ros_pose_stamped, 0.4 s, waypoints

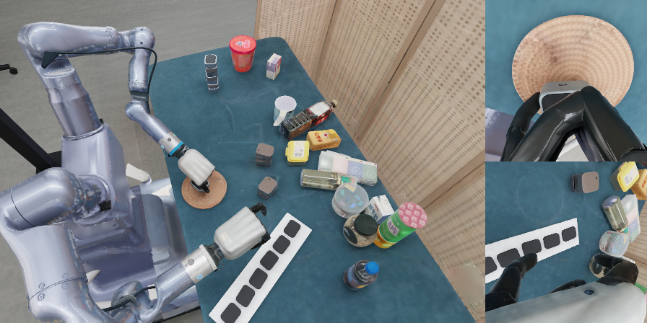R 357 -280 215, 47 24 -85, 78 34 52, 69, tips 7 84 131, -2 141 145, -13 80 91, -31 83 85, -46 81 73. L 263 -21 33, -13 -6 -99, 43 -90 0, 58, tips 14 89 124, 31 137 139, 33 73 86, 42 80 64, 58 79 56. Camera 252 -503 907, 17 50 -85, 95 -32 0
right_pose: {position: {x: 0.3572, y: -0.2800, z: 0.2147}, orientation: {x: 0.524, y: 0.807, z: 0.237, w: 0.135}}
right_gripper: {position: 0.0692}
right_thumb: {thumb_x: 0.0073, thumb_y: 0.0843, thumb_z: 0.1308}
right_index: {index_x: -0.0017, index_y: 0.1411, index_z: 0.1450}
right_middle: {middle_x: -0.0133, middle_y: 0.0802, middle_z: 0.0913}
right_ring: {ring_x: -0.0309, ring_y: 0.0832, ring_z: 0.0849}
right_little: {little_x: -0.0456, little_y: 0.0815, little_z: 0.0733}
left_pose: {position: {x: 0.2627, y: -0.0211, z: 0.0330}, orientation: {x: 0.973, y: 0.219, z: -0.070, w: 0.015}}
left_gripper: {position: 0.0576}
left_thumb: {thumb_x: 0.0140, thumb_y: 0.0891, thumb_z: 0.1243}
left_index: {index_x: 0.0305, index_y: 0.1369, index_z: 0.1391}
left_middle: {middle_x: 0.0326, middle_y: 0.0726, middle_z: 0.0861}
left_ring: {ring_x: 0.0422, ring_y: 0.0801, ring_z: 0.0643}
left_little: {little_x: 0.0575, little_y: 0.0794, little_z: 0.0564}

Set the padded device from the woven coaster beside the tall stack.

right_pose: {position: {x: 0.4214, y: -0.1777, z: 0.1726}, orientation: {x: 0.423, y: 0.883, z: 0.042, w: 0.201}}
right_gripper: {position: 0.0686}
left_pose: {position: {x: 0.3496, y: 0.1110, z: 0.0501}, orientation: {x: 0.900, y: 0.431, z: -0.061, w: 0.030}}
left_gripper: {position: 0.0261}
left_index: {index_x: 0.0305, index_y: 0.1377, index_z: 0.1391}
